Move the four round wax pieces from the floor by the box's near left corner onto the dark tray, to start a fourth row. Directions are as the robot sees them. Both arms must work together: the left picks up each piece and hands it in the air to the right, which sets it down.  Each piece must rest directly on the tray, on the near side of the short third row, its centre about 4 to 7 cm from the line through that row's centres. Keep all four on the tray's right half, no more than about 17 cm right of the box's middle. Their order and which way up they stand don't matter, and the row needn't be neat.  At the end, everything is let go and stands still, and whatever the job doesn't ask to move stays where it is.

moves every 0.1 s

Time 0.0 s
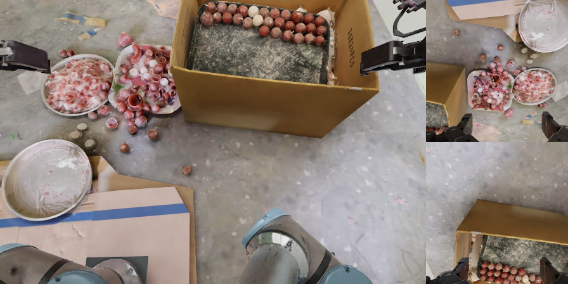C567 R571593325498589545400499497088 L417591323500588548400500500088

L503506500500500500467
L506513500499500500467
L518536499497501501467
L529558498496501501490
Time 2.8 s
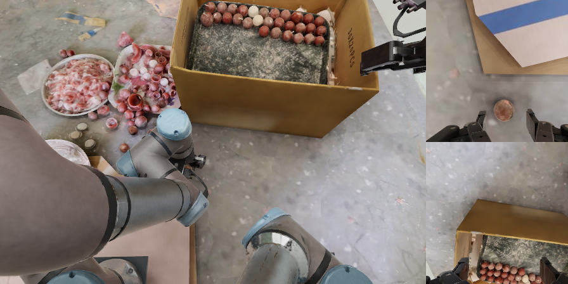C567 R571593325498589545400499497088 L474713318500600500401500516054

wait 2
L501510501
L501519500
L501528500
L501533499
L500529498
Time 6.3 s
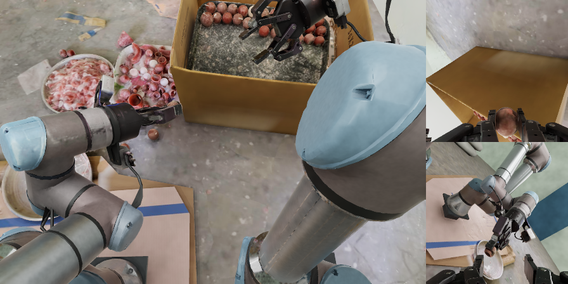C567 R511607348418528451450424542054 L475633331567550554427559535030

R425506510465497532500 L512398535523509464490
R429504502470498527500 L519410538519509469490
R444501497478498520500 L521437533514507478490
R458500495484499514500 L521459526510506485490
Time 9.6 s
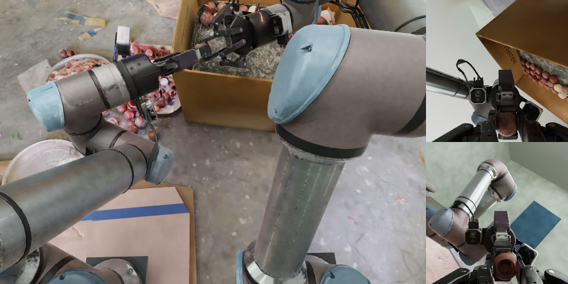C567 R489608348417486446470430565030 L493608349583514554454570554030

R500500500500500500470 L499500499500500501527
L499500499500500501527
L499500499500500500527
R504500502 L493499495500500500526
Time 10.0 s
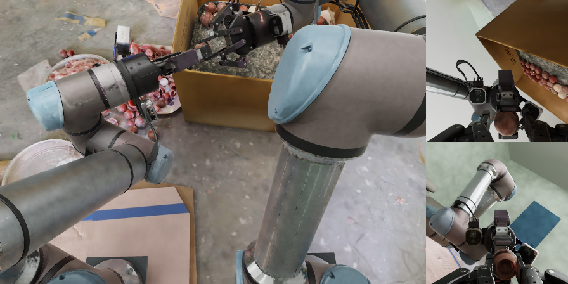C567 R489608348417486446470430565030 L493608349583514554453570554051

R508501505 L487498492500500500510
R523505516502502495490 L464501480498499503500
R537508527503504489490 L442504470497498506500
R549514538506508480490 L423523469492495514500
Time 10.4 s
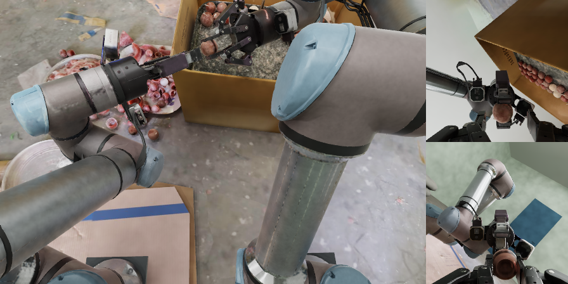C567 R494609351416489447468431565030 L486608345582517554451570553056

R557517546508512472490 L410541471488493520500
R561520551510516464490 L406562478483491529500
R562522555512519459490 L405577483480491535500
R563526558513521454490 L408589488476492540500
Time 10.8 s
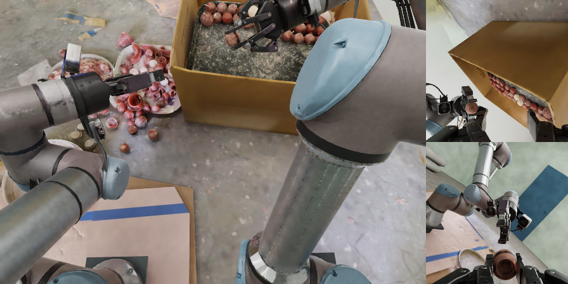C567 R507614362411517457457436564030 L464621341572540557433563540056

R562528559514523450490 L411597490474493544500
R562531560515524447490 L416603492472495545500
R562533561516525445490 L419605493470497545500
R560536561516526445490 L424608495470499543500
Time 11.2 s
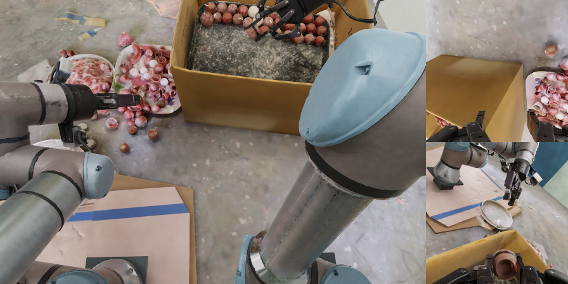C567 R522623376422558476443450566030 L444645339548574547412541524056

R559539561516526445490 L429610496469501540500
R556543559516526446490 L435613497470502536500
R553546558516525447490 L441616498470503532500
R548552554515523451490 L449618498472502527500
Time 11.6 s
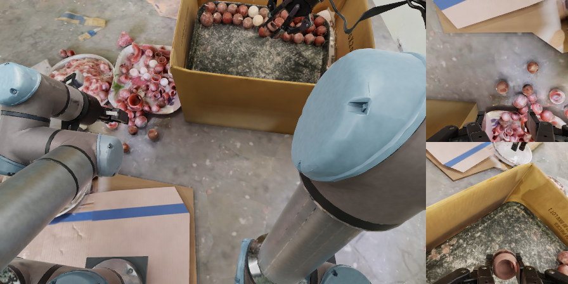C567 R535634390454589498438469572030 L428672339521594525403518517056

R543556551515522454490 L456621499474502524500
R533557542513518461490 L466615498478501519500
R525560534511515467490 L475608498482501515500
R516548524508511476490 L484584498487501511500
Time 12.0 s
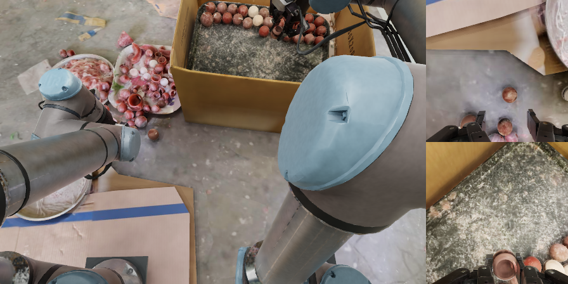C567 R544648400487598513442482579030 L419700339505600506401504516056

R509537516505508484490 L490562498491500507500
R505523509503505490490 L495539498495500504500
R502513505502503495490 L498522499497500502500
R501507502 L499512499
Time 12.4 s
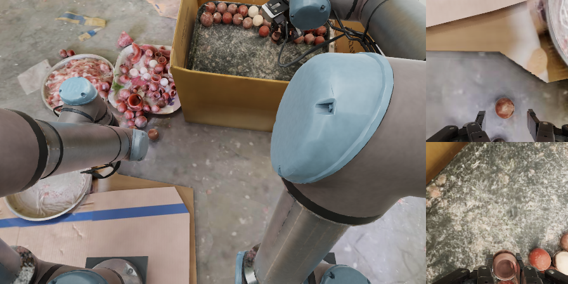C567 R546655403499599517444485582030 L417711339500600500401500516056

R500504501 L500506500
R500502500 L500503500
hold
hold
